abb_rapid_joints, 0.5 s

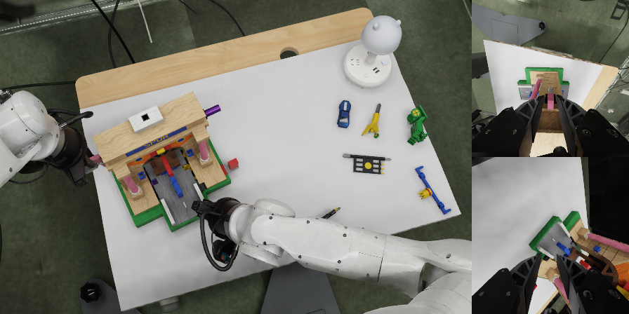R joints -73 -46 28 -109 -65 6 45, 348 -50 123, 44 35 -83, 42 74 53, 25. L joints -13 -57 46 -78 118 -25 40, 475 147 240, 5 -24 -97, 98 20 0, 21. Camera 83 -37 1230, 31 -8 -95, -26 -96 0
T_ROB_R: MoveAbsJ [-73.4,-45.7,27.8,-109.5,-65.4,6.1,44.9], vmax, fine, tool0;
T_ROB_R: g_MoveTo 25.1;
T_ROB_L: MoveAbsJ [-13.0,-57.3,46.3,-77.9,117.6,-25.2,39.8], vmax, fine, tool0;
T_ROB_L: g_MoveTo 20.9;

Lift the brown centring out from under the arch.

T_ROB_R: MoveAbsJ [-71.3,-50.0,16.8,-108.2,-89.4,9.3,50.3], vmax, fine, tool0;
T_ROB_R: g_MoveTo 26.0;
T_ROB_L: g_MoveTo 21.3;
